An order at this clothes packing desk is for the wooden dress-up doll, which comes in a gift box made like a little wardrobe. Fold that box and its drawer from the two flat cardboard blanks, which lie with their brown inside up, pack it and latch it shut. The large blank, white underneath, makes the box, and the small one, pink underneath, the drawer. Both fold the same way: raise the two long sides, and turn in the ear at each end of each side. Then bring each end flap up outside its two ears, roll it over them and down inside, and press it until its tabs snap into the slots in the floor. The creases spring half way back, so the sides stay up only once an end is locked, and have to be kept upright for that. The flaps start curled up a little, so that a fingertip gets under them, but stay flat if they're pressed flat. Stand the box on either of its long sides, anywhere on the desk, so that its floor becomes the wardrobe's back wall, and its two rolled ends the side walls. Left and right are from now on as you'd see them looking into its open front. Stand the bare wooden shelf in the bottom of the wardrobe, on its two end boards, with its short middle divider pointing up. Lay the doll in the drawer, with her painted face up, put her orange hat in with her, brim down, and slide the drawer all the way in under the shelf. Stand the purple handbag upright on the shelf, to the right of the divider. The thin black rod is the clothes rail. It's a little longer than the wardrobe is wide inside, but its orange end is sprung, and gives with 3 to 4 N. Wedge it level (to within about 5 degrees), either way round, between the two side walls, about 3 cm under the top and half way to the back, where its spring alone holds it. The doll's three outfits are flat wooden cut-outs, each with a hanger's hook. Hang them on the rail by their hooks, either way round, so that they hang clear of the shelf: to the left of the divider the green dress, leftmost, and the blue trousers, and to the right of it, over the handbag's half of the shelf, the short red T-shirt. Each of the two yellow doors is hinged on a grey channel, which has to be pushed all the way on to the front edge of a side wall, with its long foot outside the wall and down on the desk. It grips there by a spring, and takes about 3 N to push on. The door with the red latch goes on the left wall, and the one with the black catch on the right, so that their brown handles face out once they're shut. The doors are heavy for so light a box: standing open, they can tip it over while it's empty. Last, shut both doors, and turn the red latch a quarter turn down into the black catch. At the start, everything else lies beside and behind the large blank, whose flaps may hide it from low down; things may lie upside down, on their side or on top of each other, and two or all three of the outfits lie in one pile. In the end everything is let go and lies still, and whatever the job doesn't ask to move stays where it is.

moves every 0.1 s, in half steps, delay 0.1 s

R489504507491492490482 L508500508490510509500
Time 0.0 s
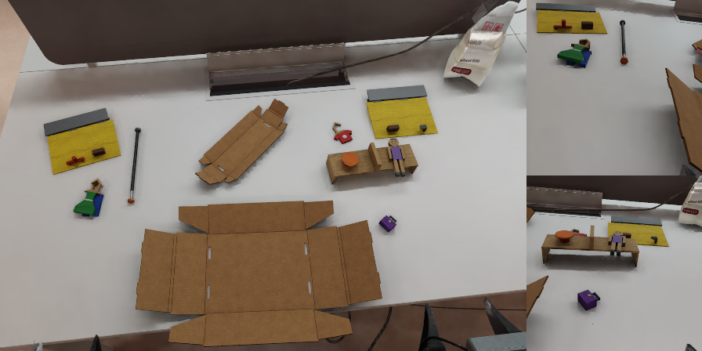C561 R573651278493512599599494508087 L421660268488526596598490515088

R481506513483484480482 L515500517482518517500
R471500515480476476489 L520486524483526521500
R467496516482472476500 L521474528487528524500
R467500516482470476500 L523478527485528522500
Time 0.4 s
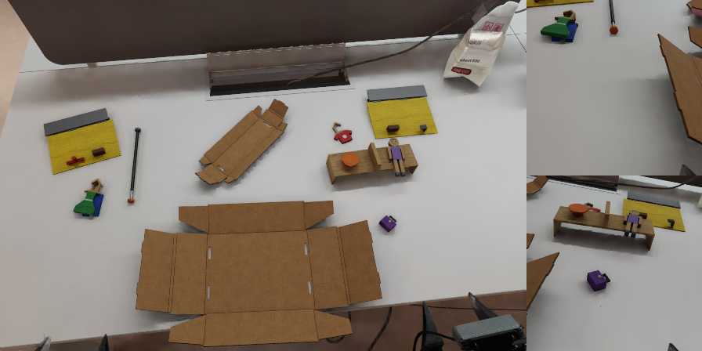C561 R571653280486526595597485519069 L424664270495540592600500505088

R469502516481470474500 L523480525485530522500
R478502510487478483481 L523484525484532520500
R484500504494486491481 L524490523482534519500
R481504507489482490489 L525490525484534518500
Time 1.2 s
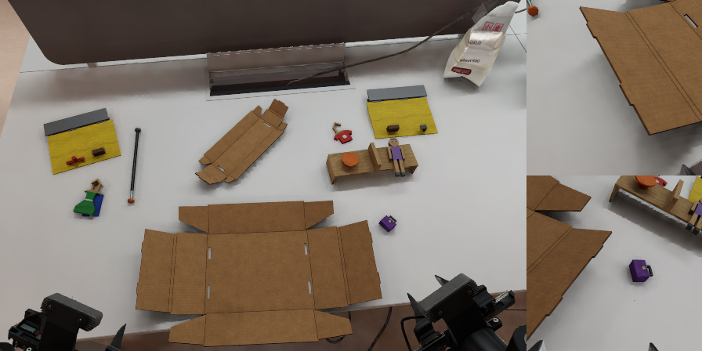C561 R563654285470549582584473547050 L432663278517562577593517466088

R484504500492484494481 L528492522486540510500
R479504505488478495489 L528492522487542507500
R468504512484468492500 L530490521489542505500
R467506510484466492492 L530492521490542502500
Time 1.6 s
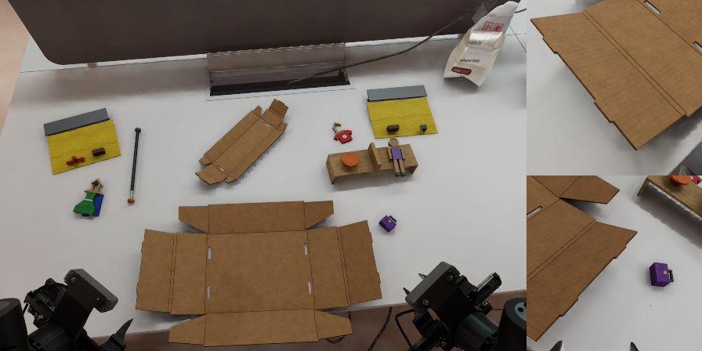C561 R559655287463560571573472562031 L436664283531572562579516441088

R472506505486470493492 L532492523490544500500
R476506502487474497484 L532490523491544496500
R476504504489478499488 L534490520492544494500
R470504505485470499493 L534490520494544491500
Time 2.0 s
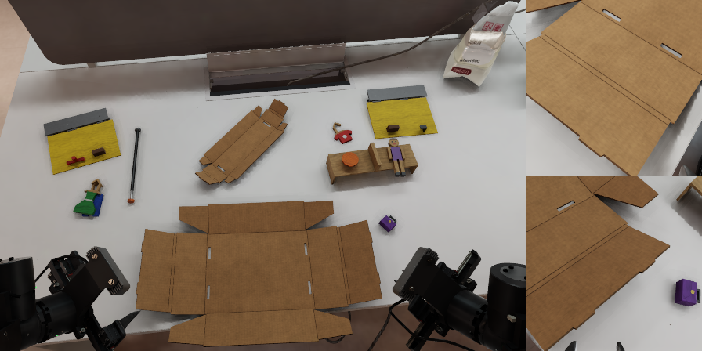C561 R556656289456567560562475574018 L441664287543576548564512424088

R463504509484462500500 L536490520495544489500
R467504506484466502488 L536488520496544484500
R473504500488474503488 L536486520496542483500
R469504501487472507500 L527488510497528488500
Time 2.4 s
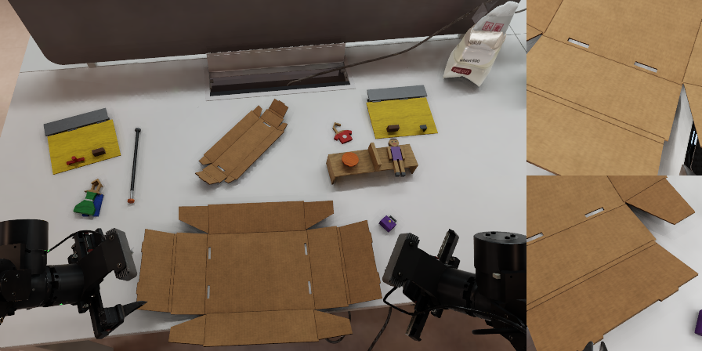C561 R552657293448573545548482586002 L446664292557576531543505410088

R468502504486470510500 L516488498500514492500
R469502501488472509500 L509486496500504494500
R478500495491482506500 L508486498
R480498495493484506500 L506488499
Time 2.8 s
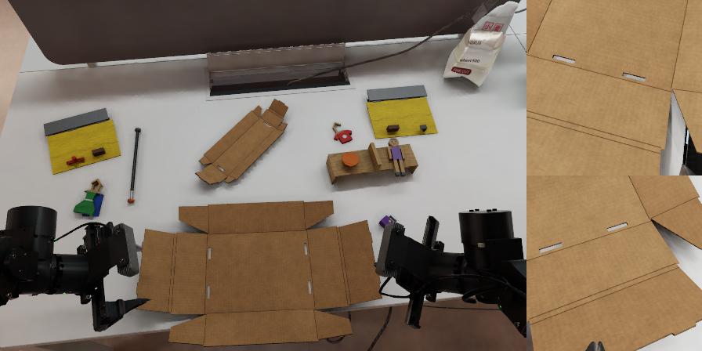C561 R547659295440574530534489593000 L449664293563574523532502405088

R481498497492484508500 L506488499
R479498497492484510500 L504490499
R479498497492484510500 L502492500
R479496499492482508500 L502494500
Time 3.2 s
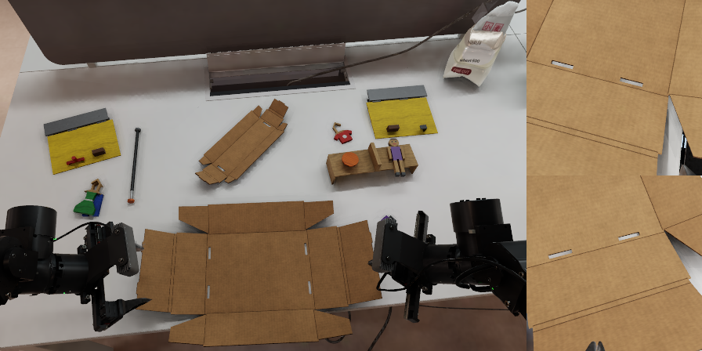C561 R545659297436574523527493596000 L450663293565573523532501405088

R481496497492484508500
R485496491494490508500
R489494488496496507500
R491494490497498505500
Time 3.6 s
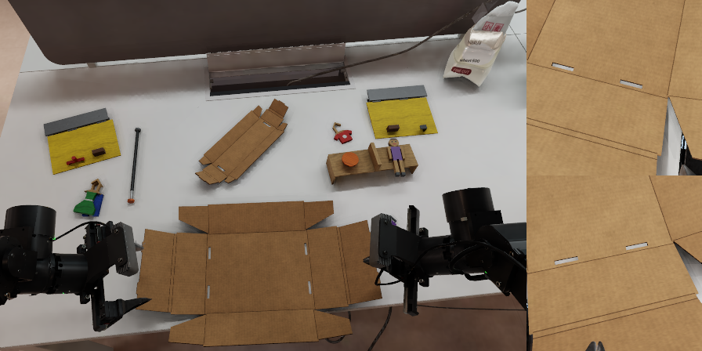C561 R544660298434573517521496598000 L450662293565572523532502405088

R492494492497498505500
R492494492497496505500
R494494491497498505500
R494494493
R497496497
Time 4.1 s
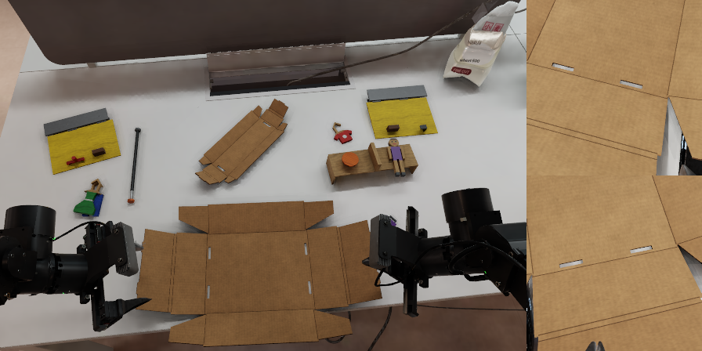C561 R543659297433572516520498598000 L450662293565572523532502405088

R497498497
hold
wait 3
R478516503499506496500 L520508522500502500500
R457532509498512492500 L539516542500504500500
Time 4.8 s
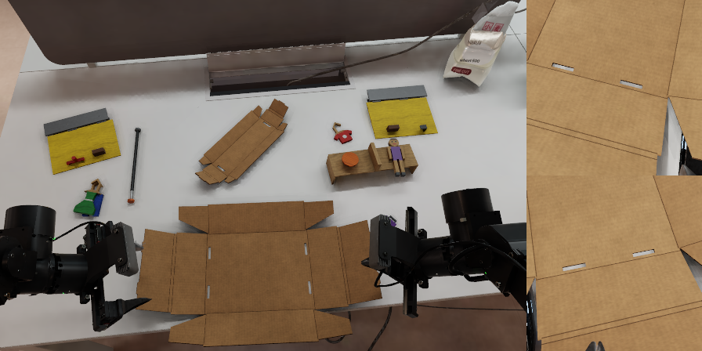C561 R542659296432572515520498598000 L451662294565572523532502405088

R446542515497520488500 L551524555502506500500
R471528517500518492500 L530520536
R472530519500518492500 L528518538
R464538519497520488500 L539520548500502502500
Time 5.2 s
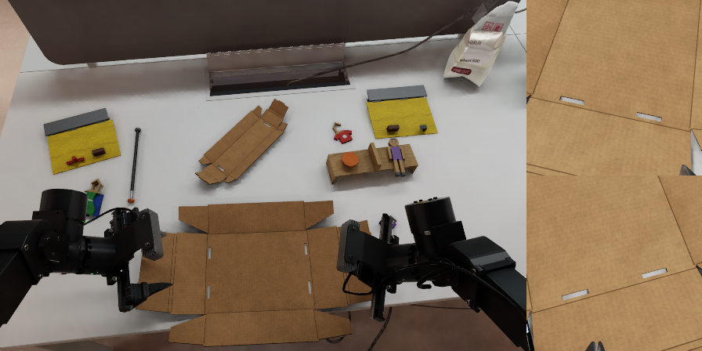C561 R533665297436575518526499597000 L459665301567571521528502404088

R449546519497522488500 L549526558
R450546521499524488500 L547528556500502502500
R450546523499524488500 L546526559500502502500
R450544523499524488500 L546528559
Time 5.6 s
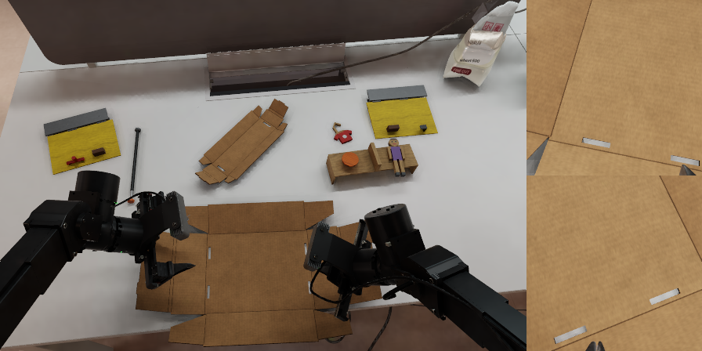C561 R523673298443579522535499594000 L468668311568571520526502403088

R470540522500520492500 L549528556500502502500
R486534520503514495500 L549528556500502502500
R497532519503510495500 L547526558501504504500
R499540513503506495500 L542538551497504503500
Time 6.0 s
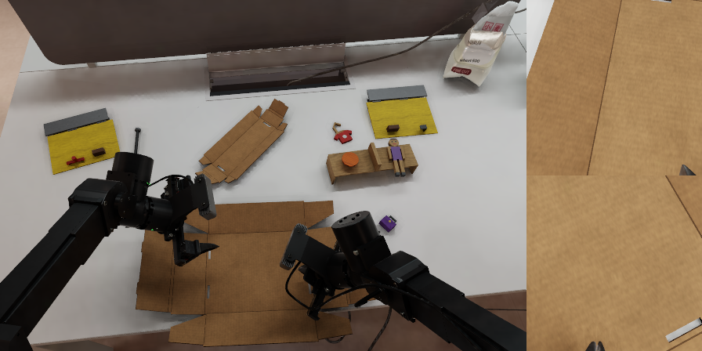C561 R517680299449582525543499590000 L478673321569570518523502403088

R500544510503504497500 L539552542492504502500
R502532510504504499500 L525546525492502502500
R503512512506504499500 L510548506490504502500
R506510507503504495500 L500554498488506501500
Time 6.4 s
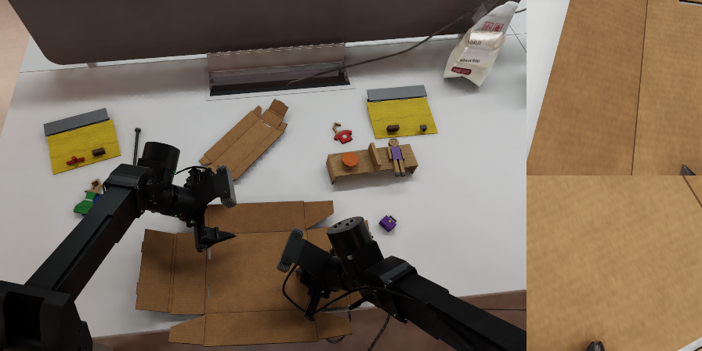C561 R516685300448582526543499590000 L484681328569571513520499402088

R508510506501504496500 L497540488488504503500
R508510506501504496500 L499518478493502504500
R507510504501504496500 L499486480499502504500
R507510504501504496500 L501472481502502508500
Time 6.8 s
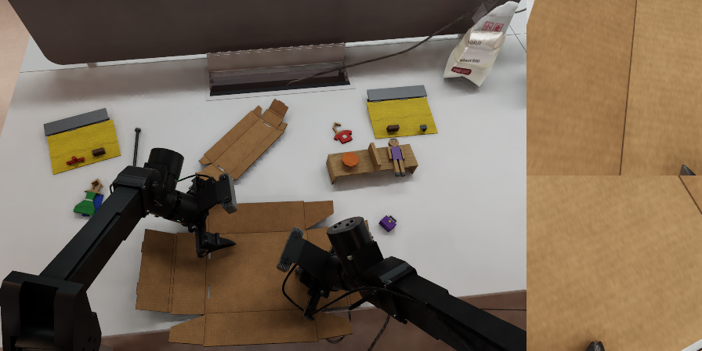C561 R516685300448581527543498590000 L484686325569572507518492402088

R509510502501504496500 L498466476502512510500
R506508500 L494468468500522510500
R508508500 L496474460499520513500
R508508498 L499482455499512515500
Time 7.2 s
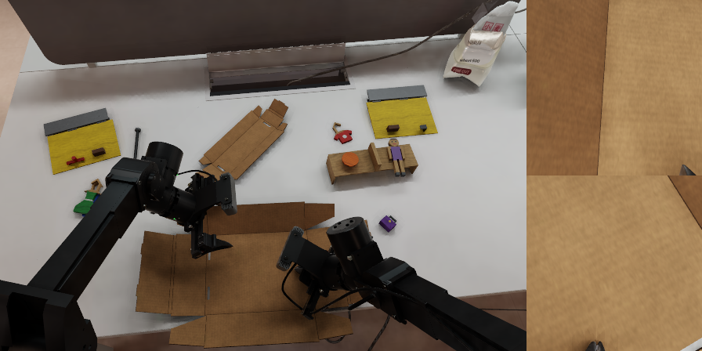C561 R516685301448581528544497590000 L483679322566575503511494401088

R508508498 L500494459498506517482
R508508498 L502502467499504519482
R508508498 L501514487496502516468
R508508498 L497518505493500514476
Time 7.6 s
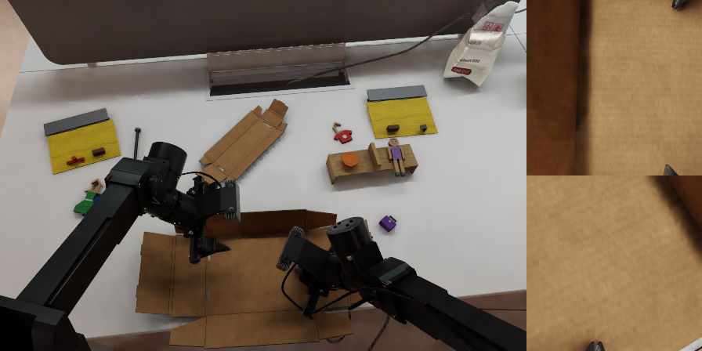C561 R515685301448581528544497590000 L484677317560580502507498400067

R508508498 L496518516492500510461
R508508498 L494520516494500508472
R508508498 L495516505495500505485
R508508498 L495514503495500505476
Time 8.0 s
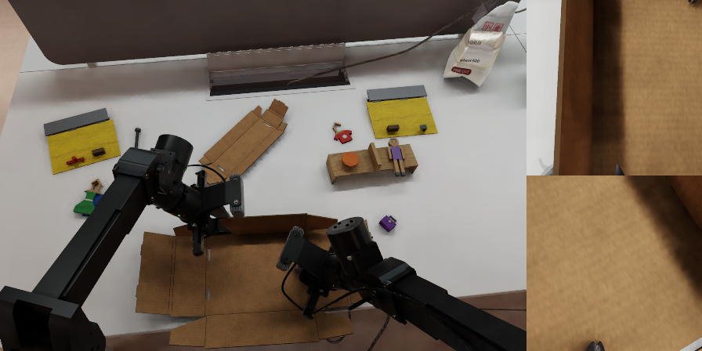C561 R515685301448581528544497590000 L484678321557582501507496400024

R508508498 L494512508495500505477
R508508498 L494514510495500505490
R508508498 L493514506
R508508498 L495514503
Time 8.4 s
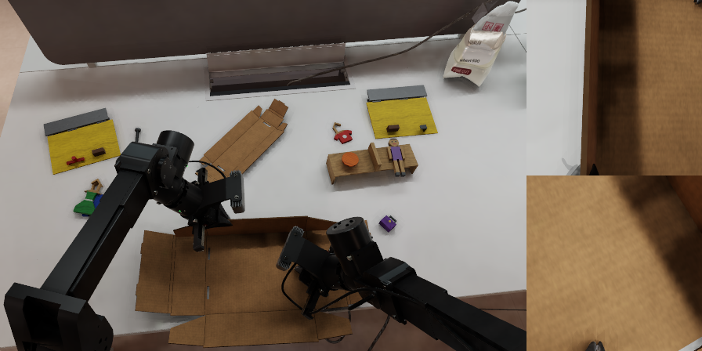C561 R515685301448581528544497590000 L484678322557582499507494400002

R508508498 L495514503
R508508498 L495520503
R508508498 L495526503
R508506498 L495530503
R508506498 L495528503
